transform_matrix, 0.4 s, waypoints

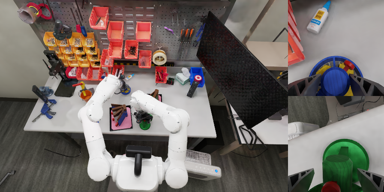R 371 -16 82, -12 -18 -98, 28 94 -21, 54. L 696 189 94, 53 -18 -83, -34 -94 -1, 34. Camera -113 -34 1198, 54 3 -84, 7 -100 1
right matrix: -0.952 0.280 -0.120 0.371 0.298 0.938 -0.178 -0.016 0.063 -0.205 -0.977 0.082; gripper: 0.054
left matrix: 0.779 -0.342 0.525 0.696 -0.288 -0.940 -0.184 0.189 0.557 -0.008 -0.831 0.094; gripper: 0.034

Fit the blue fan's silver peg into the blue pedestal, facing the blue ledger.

right matrix: -0.953 0.279 -0.115 0.376 0.296 0.939 -0.174 -0.009 0.059 -0.200 -0.978 0.118; gripper: 0.055
left matrix: 0.705 -0.312 0.637 0.626 -0.177 -0.947 -0.268 0.212 0.687 0.077 -0.723 0.153; gripper: 0.000
